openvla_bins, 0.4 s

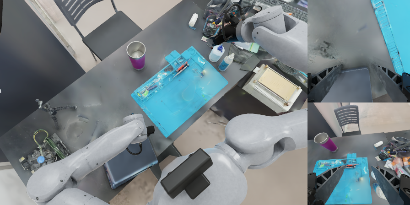R 253 -281 782, -39 -21 90, 80 -56 22, 63. L -62 166 929, 1 26 97, 97 -25 6, 78. Camera 953, 0 -26 -97

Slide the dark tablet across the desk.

128 128 128 128 128 128 197 125 142 125 129 135 155 240
